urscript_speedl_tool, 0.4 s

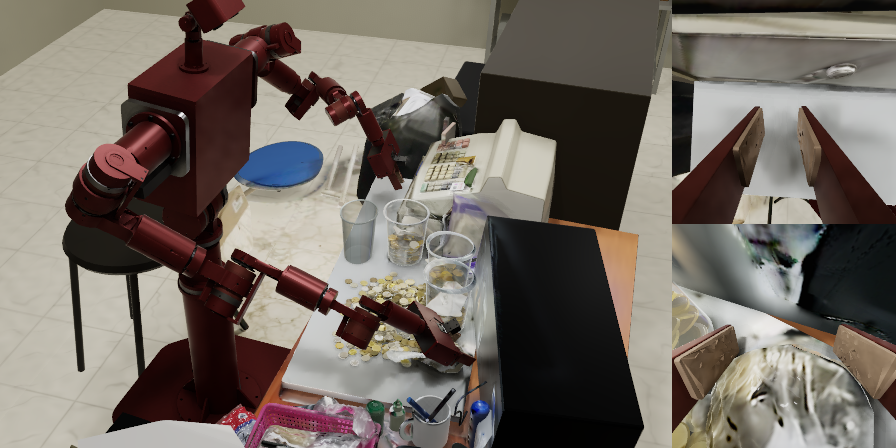R 284 1255 1337, 74 64 22, 28 1 -96, 74. L 182 1223 2005, 43 90 -6, -24 5 -97, 24. Camera 1280, 0 56 83, 100 0 0

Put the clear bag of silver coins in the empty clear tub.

speedl(in_tool([-0.027, 0.045, -0.035, -0.01, -0.09, -0.04]), a=5) # right
rq_move(0) # right
speedl(in_tool([0.000, 0.000, 0.000, 0.00, 0.00, 0.00]), a=5) # left
rq_move(170) # left
